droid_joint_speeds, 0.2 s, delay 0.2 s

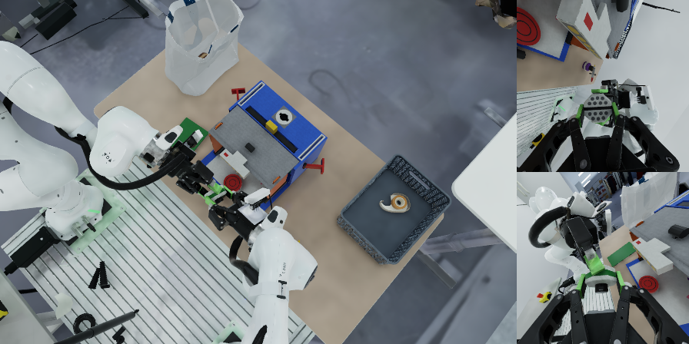R joints 50 -25 -20 -152 90 129 -95, 335 -24 231, 0 97 -24, 87 -12 -49, 56. L joints -109 -51 57 -157 -43 186 -27, 333 -14 233, 14 -90 -41, 44 -32 84, 56. Camera 255 -259 1183, 21 20 -96, 68 -73 0

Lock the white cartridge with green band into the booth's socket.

[0.00, 0.00, 0.00, 0.00, 0.00, 0.00, 0.00, 0.80, 0.00, -0.01, -0.02, -0.01, -0.02, 0.01, 0.01, 0.80]
